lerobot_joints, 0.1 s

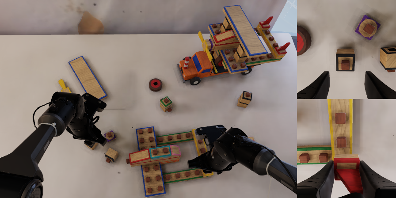R joints 40 89 -47 0 53 30, 199 -146 66, 1 -1 -100, 13 -99 1, 31. L joints -10 96 -60 -2 58 25, 292 240 82, -1 0 -100, -55 -84 0, 46. Camera 10 47 845, 48 0 -88, -1 -100 0
{"right_j1.pos": 40.4, "right_j2.pos": 89.3, "right_j3.pos": -47.4, "right_j4.pos": 0.5, "right_j5.pos": 52.8, "right_j6.pos": 29.7, "right_grip.pos": 31, "left_j1.pos": -9.9, "left_j2.pos": 96.2, "left_j3.pos": -60.3, "left_j4.pos": -2.4, "left_j5.pos": 58.5, "left_j6.pos": 24.7, "left_grip.pos": 46}

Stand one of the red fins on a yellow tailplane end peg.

{"right_j1.pos": 41.5, "right_j2.pos": 89.1, "right_j3.pos": -46.2, "right_j4.pos": 1.1, "right_j5.pos": 51.5, "right_j6.pos": 29.8, "right_grip.pos": 0, "left_j1.pos": -9.8, "left_j2.pos": 99.7, "left_j3.pos": -57.2, "left_j4.pos": -2.5, "left_j5.pos": 51.9, "left_j6.pos": 24.8, "left_grip.pos": 47}
